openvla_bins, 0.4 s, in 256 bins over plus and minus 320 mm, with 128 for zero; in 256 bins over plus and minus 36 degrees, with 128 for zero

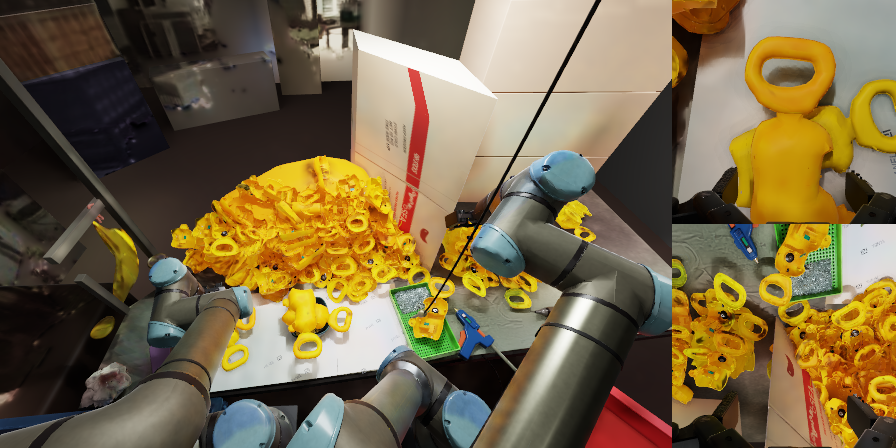R 332 5 698, 2 24 97, -100 4 1, 88. L -398 313 905, 3 64 77, 23 74 -63, 87. Camera 943, -2 -69 -73

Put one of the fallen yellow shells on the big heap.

128 128 128 128 128 128 255 128 132 132 128 128 128 255
